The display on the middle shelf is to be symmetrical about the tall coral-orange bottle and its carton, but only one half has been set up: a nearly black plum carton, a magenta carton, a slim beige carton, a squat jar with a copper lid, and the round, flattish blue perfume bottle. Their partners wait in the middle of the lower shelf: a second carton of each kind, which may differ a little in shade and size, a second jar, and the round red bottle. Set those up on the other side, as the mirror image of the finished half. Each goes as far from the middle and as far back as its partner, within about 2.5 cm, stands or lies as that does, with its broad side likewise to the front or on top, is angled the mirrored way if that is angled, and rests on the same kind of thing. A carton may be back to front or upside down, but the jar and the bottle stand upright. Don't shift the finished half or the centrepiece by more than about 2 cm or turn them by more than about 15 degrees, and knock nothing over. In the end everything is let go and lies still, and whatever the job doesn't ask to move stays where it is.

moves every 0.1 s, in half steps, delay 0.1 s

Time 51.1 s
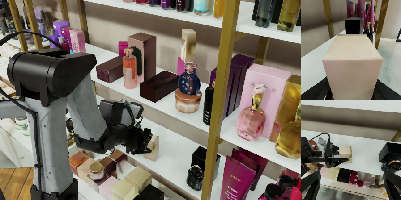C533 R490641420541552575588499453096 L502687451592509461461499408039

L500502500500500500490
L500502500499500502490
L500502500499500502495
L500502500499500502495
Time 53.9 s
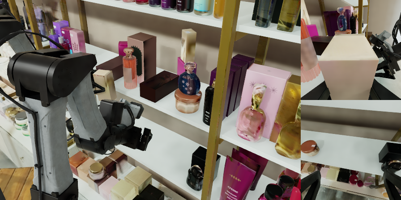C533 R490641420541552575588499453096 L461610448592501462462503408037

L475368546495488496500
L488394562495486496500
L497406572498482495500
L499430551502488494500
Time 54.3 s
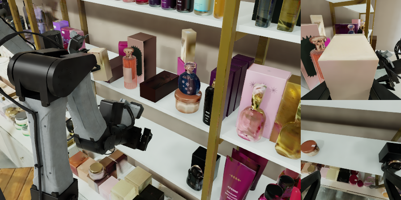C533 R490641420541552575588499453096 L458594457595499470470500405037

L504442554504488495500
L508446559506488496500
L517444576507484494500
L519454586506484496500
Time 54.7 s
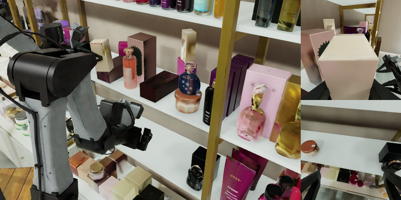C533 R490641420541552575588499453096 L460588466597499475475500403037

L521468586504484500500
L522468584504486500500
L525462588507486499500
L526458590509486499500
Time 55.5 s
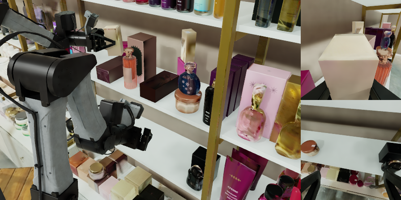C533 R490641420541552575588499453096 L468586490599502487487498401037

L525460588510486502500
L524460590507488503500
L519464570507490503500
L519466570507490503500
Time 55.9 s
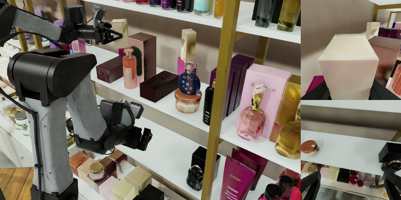C533 R490641420541552575588499453096 L473584504600504493493499400037

L517470565506490502500
L514468555508492501500
L508474549506492500500
L506476543506494500500
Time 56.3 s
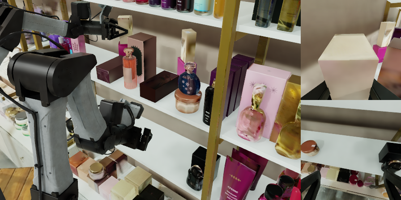C533 R490641420541552575588499453096 L477584514600507498498498400037

L506474539509496499500
L500480526509496499500
L495486513507498499500
L494484504507498499500
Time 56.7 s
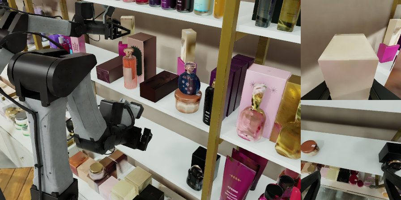C533 R490641420541552575588499453096 L479586519600509500500497400037

L496486505508500497500
L496492505507500499500
L497498503
L496502505504500500500
L496502505
L496502505
L496500505
L496502505
L497500503
L497500503
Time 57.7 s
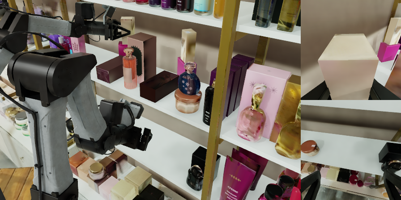C533 R490641420541552575588499453096 L479586519600509500500498400037

L497500503
L497500503
L497500503
L497500503
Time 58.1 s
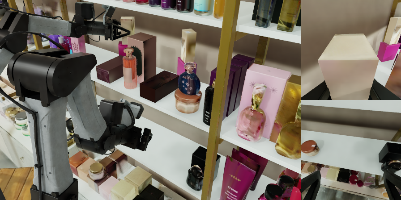C533 R490641420541552575588499453096 L478586519600509500500499400037

hold
hold
hold
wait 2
L501502498500500500540
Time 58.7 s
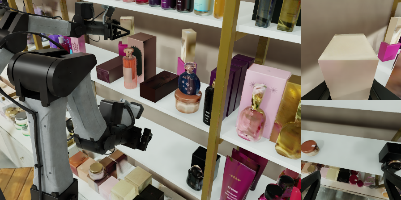C533 R490641420541552575588499453096 L478586519600509500500499400037

L501500498500500500540
L501498498500500500531
L503494497500500500509
L504494495500500500505
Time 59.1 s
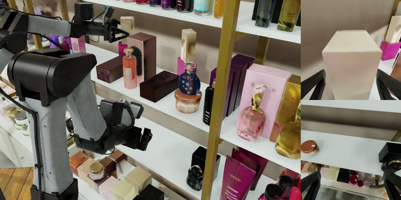C533 R490641420541552575588499453096 L477587520600510500501499400084

L504494495
L504494495
L504494495
L490490498501494498500
L477488499501488498500
L465482496501482498500
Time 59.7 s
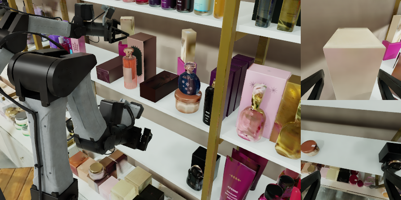C533 R490641420541552575588499453096 L477592520599512502503496400084

L460448492507478494500
L454420492513474490500
L450410495516472487500
L447424493514470486500
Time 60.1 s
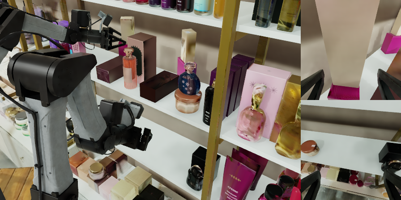C533 R490641420541552575588499453096 L471594517598515512513495401084

L447442493512468487500
L444458488511468489500
L445462486511468489500
L445460482512470487500
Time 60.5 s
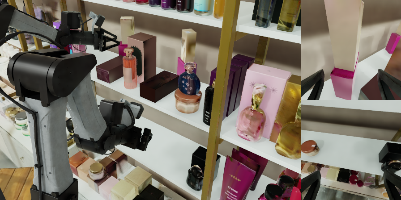C533 R490641420541552575588499453096 L463596514595516527528495404084

L444460477513472488500
L442462472513472488500
L442468468512472487500
L438472466512472487500
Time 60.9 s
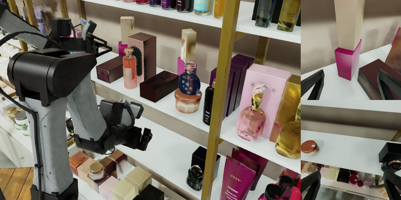C533 R490641420541552575588499453096 L454600510590518540541496409084

L436474466512472487500
L435476463511472489500
L433474462510472491500
L450466473511478489500
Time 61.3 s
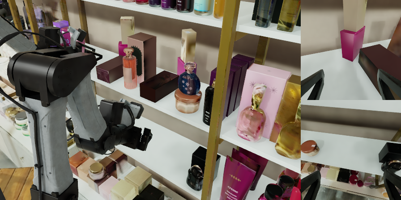C533 R490641420541552575588499453096 L443606503584520551553496415084

L450470475510480491500
L446480474507478494500
L446488469504480495500
L451496467503480497500
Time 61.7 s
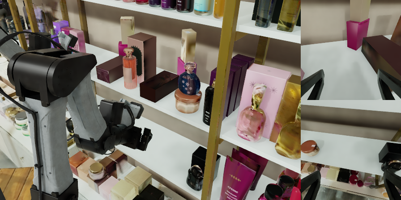C533 R490641420541552575588499453096 L434610498577522559561497421084

L456504465501480498500
L456518459500480500500
L466530460497480501500
L479536466497480501500
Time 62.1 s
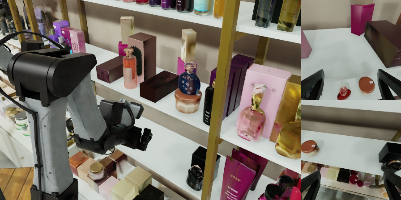C533 R490641420541552575588499453096 L428617492572528564567498426084

L489540469497482503500
L492526482498484499500
L499540487496486500500
L506550490493486501500
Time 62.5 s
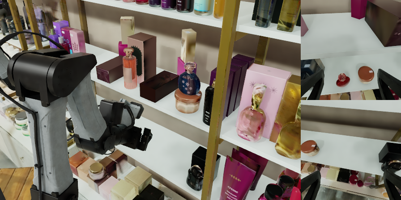C533 R490641420541552575588499453096 L426627486565535567572499431084

L515564484492488503500
L509540489496490500500
L513536494496490498500
L519536497496490498500
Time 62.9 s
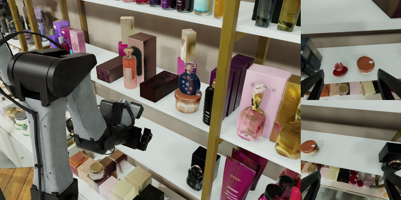C533 R490641420541552575588499453096 L427638483560543567574500433084

L526546495494492500500
L532550496494492500500
L536548502494490498500
L535542504497492497500
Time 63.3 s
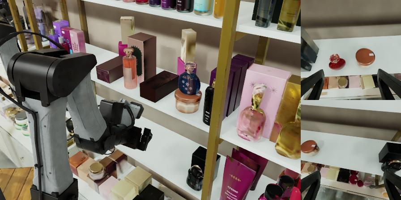C533 R490641420541552575588499453096 L431650480556551565575501434084

L536548502494492498500
L536552502494492498500
L536552502494492498500
L537558500494494498500
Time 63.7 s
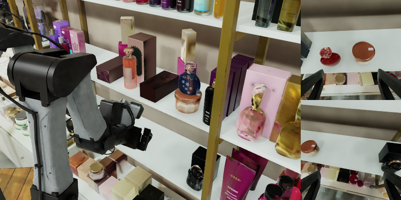C533 R490641420541552575588499453096 L436662479553556563576501435084

L535562499494494500500
L538564498494494500500
L538564498494496500500
L532562496493496501500
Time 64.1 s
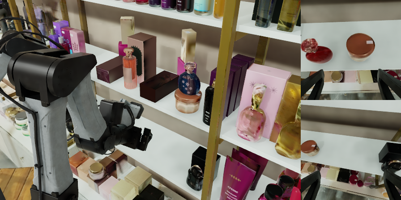C533 R490641420541552575588499453096 L442674478552560561576500436084

L525556497493496501500
L519548497494496504500
L515540495495496502500
L512532496495496502500
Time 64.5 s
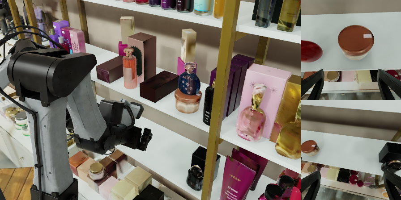C533 R490641420541552575588499453096 L445682478550563560576500436084

L510528497496496500500
L508524497
L508522497497496501500
L506520496
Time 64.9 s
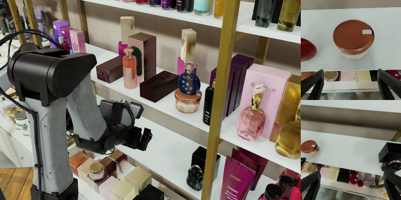C533 R490641420541552575588499453096 L447686478549564559577500436084

L508518497
L505518498497496501500
L503514499
L501510498
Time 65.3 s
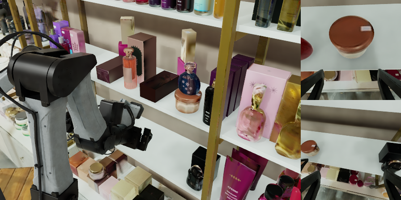C533 R490641420541552575588499453096 L448688477549565559577500436084

L501506498
L499506497
L499504497
L499504497
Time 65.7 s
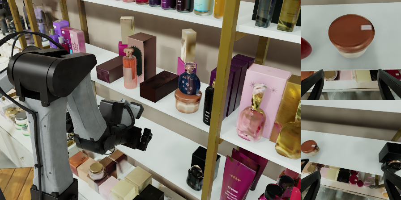C533 R490641420541552575588499453096 L448689477548565558577500436084

hold
hold
hold
hold
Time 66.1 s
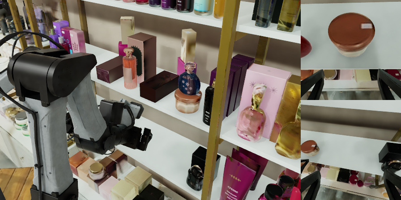C533 R490641420541552575588499453096 L448689477548565559578500437084

hold
L518502520500500500514
L532506539500500500514
L539508548500500500507
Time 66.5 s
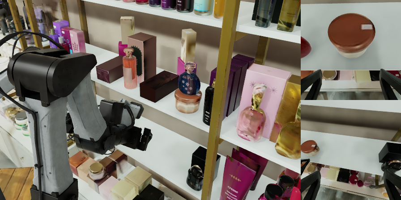C533 R490641420541552575588499453096 L451689479548564559578499437097

L531510545
L518516535498502506500
L514518529497504507500
L512518524496506505500
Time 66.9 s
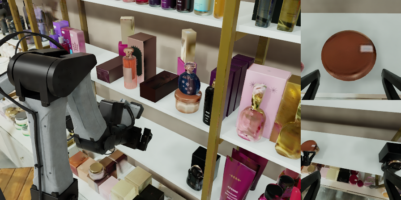C533 R490641420541552575588499453096 L457689486548563561579499439097

L513514522496506505500
L512512524497506503500
L513510522498504504500
L507508514498506504500
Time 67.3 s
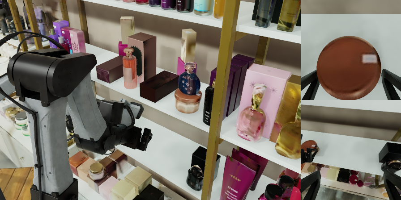C533 R490641420541552575588499453096 L460691490548564560579498438097

L506508513498504504500
L504508512498504504500
L506508517
L508506518
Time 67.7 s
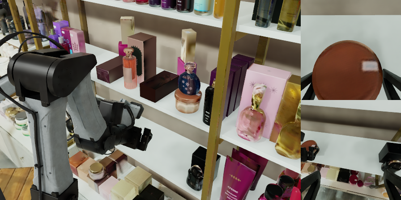C533 R490641420541552575588499453096 L462692491548564560579499438097

L508506518
L508506518
L504506512
L499506508
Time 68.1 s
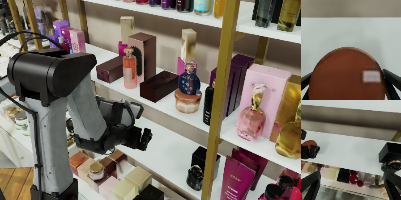C533 R490641420541552575588499453096 L463692494548564560579499438097

L496506505
L496504505
L498502506
L498502506
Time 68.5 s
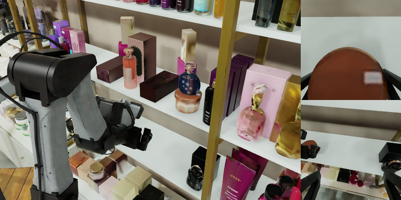C533 R490641420541552575588499453096 L463692494548565559578499438097

L501500503
hold
hold
hold
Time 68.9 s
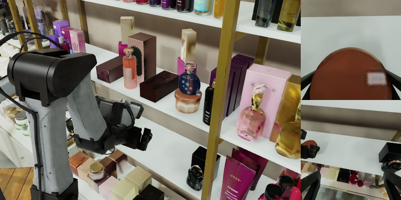C533 R490641420541552575588499453096 L463693494548565559578499437097

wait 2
L500500500500500500495
L500500500500500500495
L500500500500500500490
L500500500500500500490
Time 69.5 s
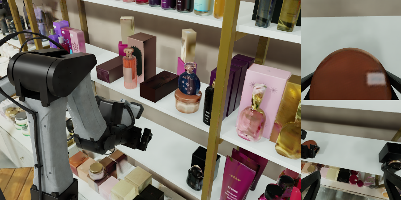C533 R490641420541552575588499453096 L463693494548565559577499437090

L500500500500500500490
L500500500500500500490
L500500500500500500495
L500500500500500500495
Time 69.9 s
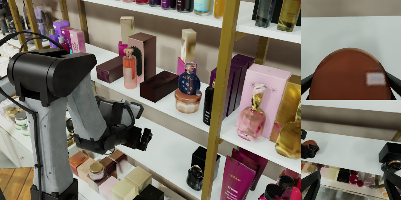C533 R490641420541552575588499453096 L463693494548565559577499437087

L504488502502500496495
L507474505504500495505
L510462506505500493500
L512450507506500490500
L505438498506498490500
L498424488506498490500
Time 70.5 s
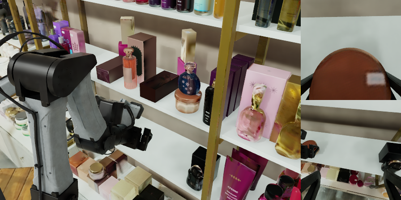C533 R490641420541552575588499453096 L462693494548565559577499437087

L490410477506498490500
L489396474509496489500
L489380468510496485500
L493370465512496481500
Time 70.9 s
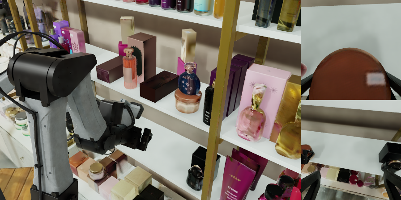C533 R490641420541552575588499453096 L453690485544571555577502436087

L486360464513494477500
L480358464513492477500
L476354469513492477500
L476354475513492477500
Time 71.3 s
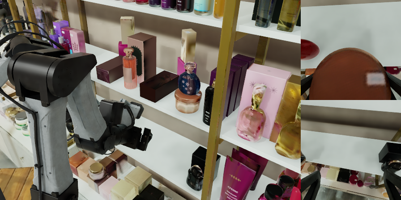C533 R490641420541552575588499453096 L446679476544571554577502436087

L480354485513492477500
L479358494512492481500
L479364498510492485500
L476370501510494487500
